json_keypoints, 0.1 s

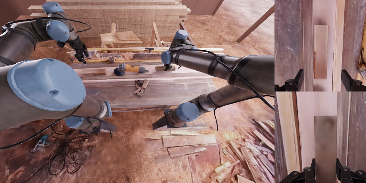R 436 -319 136, 0 0 -100, -100 -1 0, 40. L 437 352 261, 0 -1 -100, 100 0 0, 77. Camera -121 -6 762, 46 -4 -89, -6 -100 2
{"right": {"points": [436.4, -319.6, 256.5, 466.5, -318.9, 136.4, 406.2, -319.3, 136.5]}, "left": {"points": [436.9, 353.1, 381.4, 485.0, 352.4, 261.4, 388.5, 352.6, 261.5]}}

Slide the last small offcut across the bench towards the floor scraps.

{"right": {"points": [436.0, -319.7, 252.4, 446.0, -319.3, 132.4, 425.5, -319.4, 132.4]}, "left": {"points": [436.9, 353.2, 381.4, 484.9, 352.4, 261.3, 388.6, 352.6, 261.5]}}
